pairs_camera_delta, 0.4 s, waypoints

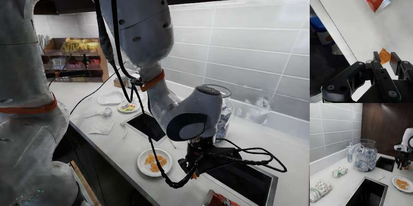R 147 266 569, 1 88 48, -95 16 -26, 24. Camera 550, -1 -88 -48

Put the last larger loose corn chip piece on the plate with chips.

position x=-120 y=-26 z=+42 rotation rx=-0.1 ry=+1.0 rz=+1.3
